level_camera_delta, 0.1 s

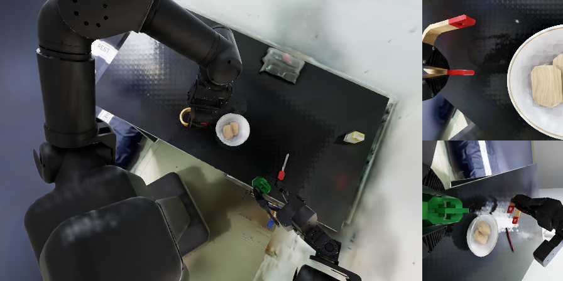R 156 684 7, -55 52 65, 75 -4 66, 40. L -69 733 221, -32 94 -12, 3 -11 -99, 6. Camera 808, 0 98 21, 100 0 0

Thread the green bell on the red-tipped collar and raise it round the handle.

R500500500500500500460 L490477478481483481494
